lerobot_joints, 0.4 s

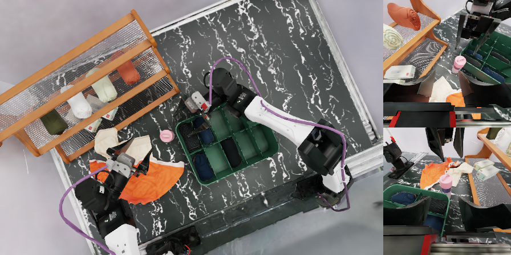R joints 29 135 95 19 -75 -18, 396 98 115, -25 96 -10, 97 25 -2, 75. L joints 11 85 47 8 59 25, 383 244 160, 62 -75 -25, -77 -64 1, 65. Camera 349 85 898, 3 -1 -100, -38 -92 0
{"right_j1.pos": 29.5, "right_j2.pos": 134.8, "right_j3.pos": 95.3, "right_j4.pos": 18.8, "right_j5.pos": -74.8, "right_j6.pos": -18.5, "right_grip.pos": 81, "left_j1.pos": 11.0, "left_j2.pos": 84.6, "left_j3.pos": 47.1, "left_j4.pos": 8.1, "left_j5.pos": 58.7, "left_j6.pos": 25.2, "left_grip.pos": 70}

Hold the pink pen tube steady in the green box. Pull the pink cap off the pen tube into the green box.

{"right_j1.pos": 29.5, "right_j2.pos": 134.8, "right_j3.pos": 95.3, "right_j4.pos": 18.8, "right_j5.pos": -74.8, "right_j6.pos": -18.5, "right_grip.pos": 81, "left_j1.pos": 13.2, "left_j2.pos": 89.1, "left_j3.pos": 51.0, "left_j4.pos": -12.7, "left_j5.pos": 69.4, "left_j6.pos": 47.6, "left_grip.pos": 71}
